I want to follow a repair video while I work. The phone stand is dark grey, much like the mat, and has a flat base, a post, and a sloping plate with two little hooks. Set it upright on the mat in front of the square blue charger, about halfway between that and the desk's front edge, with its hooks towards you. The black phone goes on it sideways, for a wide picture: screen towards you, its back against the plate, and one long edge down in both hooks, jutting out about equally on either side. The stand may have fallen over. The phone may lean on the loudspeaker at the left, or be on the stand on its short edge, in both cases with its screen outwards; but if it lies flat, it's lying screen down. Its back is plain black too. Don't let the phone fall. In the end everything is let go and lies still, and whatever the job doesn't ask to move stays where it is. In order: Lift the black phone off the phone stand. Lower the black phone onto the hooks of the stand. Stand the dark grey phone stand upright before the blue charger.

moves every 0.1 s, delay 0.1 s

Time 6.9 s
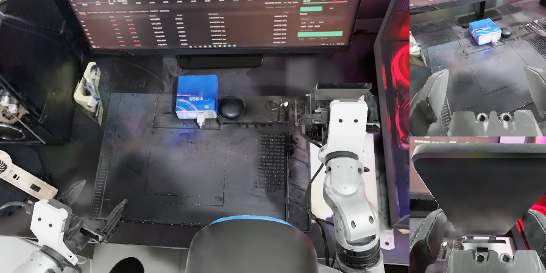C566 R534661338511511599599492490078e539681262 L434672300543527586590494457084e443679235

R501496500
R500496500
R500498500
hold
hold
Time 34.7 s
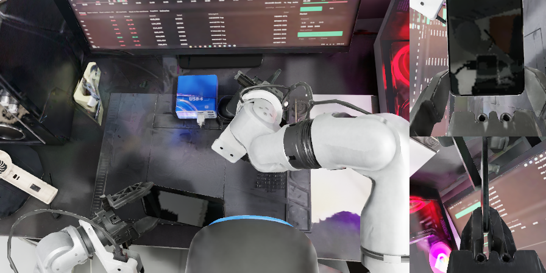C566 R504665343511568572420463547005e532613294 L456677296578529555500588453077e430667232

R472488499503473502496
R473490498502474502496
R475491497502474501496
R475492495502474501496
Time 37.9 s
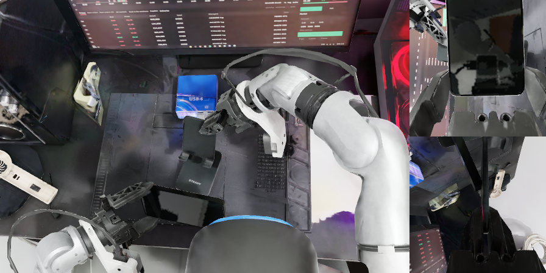C566 R474673327426566490474458413005e531622297 L456677296578529555500588453077e430667232

R496494500
R497495501
R498496501
R499497501
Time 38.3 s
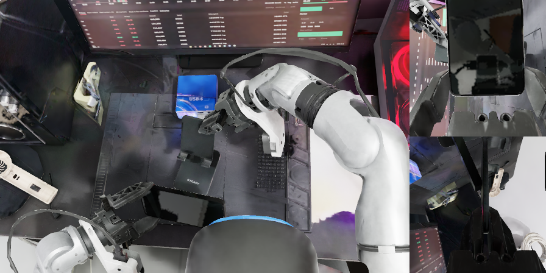C566 R474671326425566490475458413005e531622297 L456677296578529555500588453077e430667232

hold
hold
R499504497500494500496
R498507494500488500496
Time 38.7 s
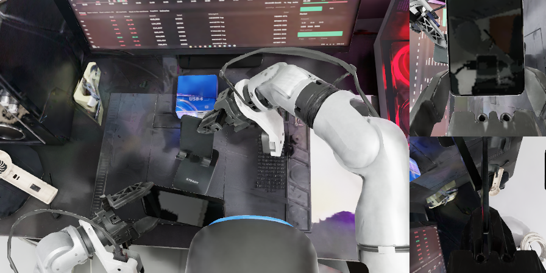C566 R473671326425565490476459412005e530622297 L456677296578529555500588453077e430667232

R498509493500487499496
R502510495500489498496
R502509495500491498496
R502510495500491498496
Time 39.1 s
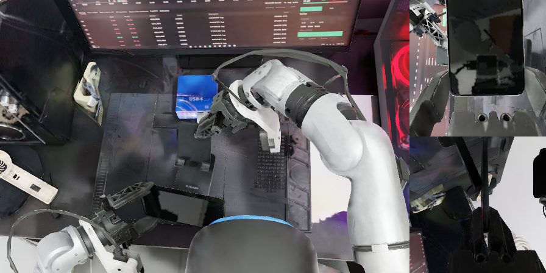C566 R472672324426565479488458410005e527625297 L456677296578529555500588453077e430667232

R502510495500491499496
R502511495500490499496
R503508497500494499496
R503505499501497498496
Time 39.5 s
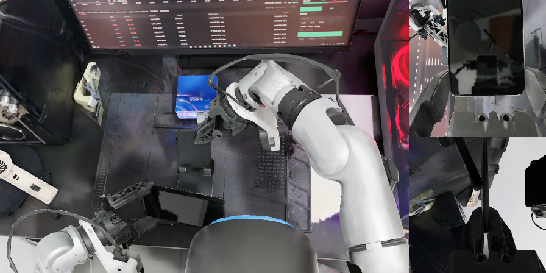C566 R471675322429564472498458409005e524628297 L456677296578529555500588453077e430667232

R504504500
R503504499
R503504500
R503504500
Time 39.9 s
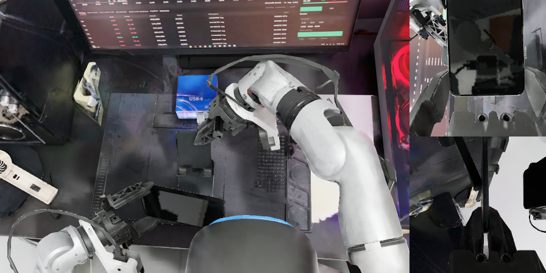C566 R471675322429564471500458409005e524629297 L456677296578529555500588453077e430667232

R502503500
R502502500
hold
hold
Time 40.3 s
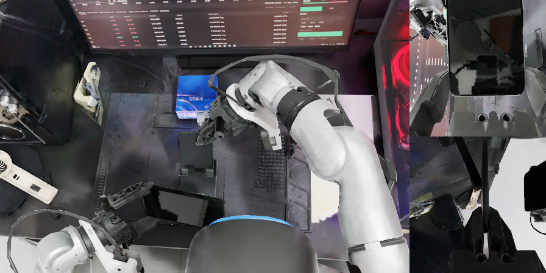C566 R472676322430565471499459409005e524629297 L456677296578529555500588453077e430667232

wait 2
R501504499
R502507499500500501496
R502509499
R501509500500500502496
R500509500
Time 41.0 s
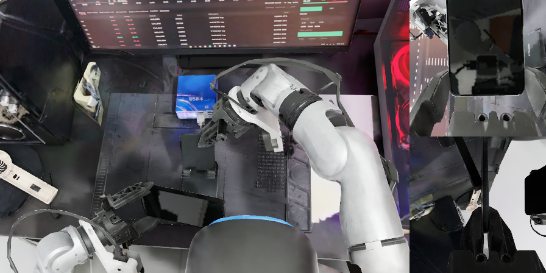C566 R473678322430565471500459409005e525630298 L456677296578529555500588453077e430667232

R500506500
R499505500
R499508499
R500507499
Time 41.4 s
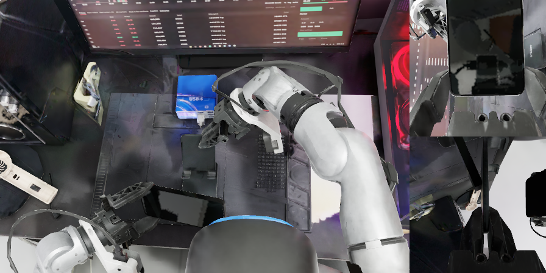C566 R473679322428564471501459409005e525632298 L456677296578529555500588453077e430667232

R499507499
R499507498
R500507498
R500507498
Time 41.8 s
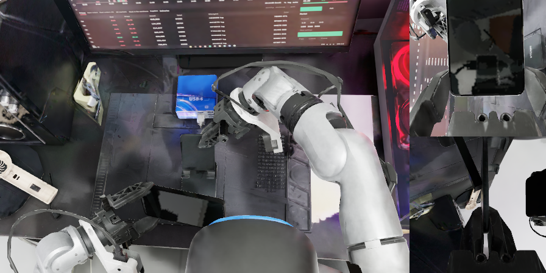C566 R473679322428563471501459409005e525632298 L456677296578529555500588453077e430667232

R500507498
R500506498
R500506498
R500507498
R500506498
R500506498
R500506498
R500506498
R500506498
R500506498
R500503499
R500500500499500500496
R500500500499500500526
